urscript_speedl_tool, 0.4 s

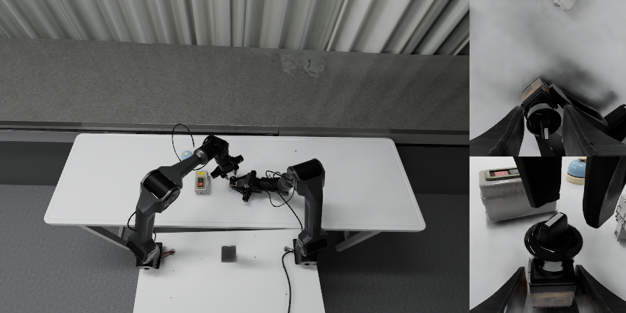R 1 1004 451, -89 35 29, 31 0 95, 32. L -19 946 468, 17 99 -1, 85 -14 52, 31. Camera 1029, 0 86 51, 100 0 0

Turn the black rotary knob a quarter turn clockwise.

speedl(in_tool([0.000, 0.000, 0.000, 0.00, 0.00, 0.00]), a=5) # right
rq_move(220) # right
speedl(in_tool([0.000, 0.000, -0.003, 0.00, 0.00, 0.00]), a=5) # left
rq_move(179) # left
